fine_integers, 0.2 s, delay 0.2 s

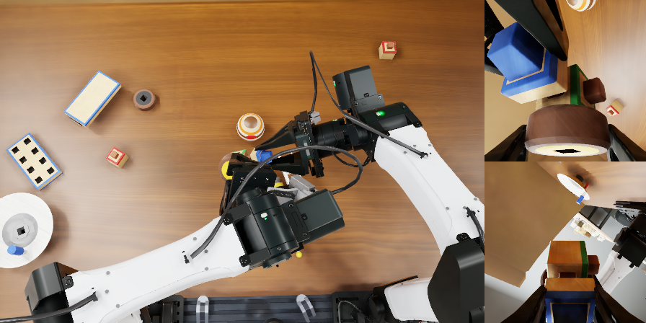R 259 -11 233, -17 95 -27, -76 -30 -57, 31. L 228 39 247, 72 23 -65, -69 19 -70, 51. Camera 33 30 903, 31 0 -95, -2 -100 0
25907,-1141,23318,-17841,7111,7633,3078,22751,3895,24734,-15615,17109,-4437,5099

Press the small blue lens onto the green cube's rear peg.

26021,-1060,23511,-17817,7076,7603,2030,22996,3305,24802,-15746,17012,-4793,4066
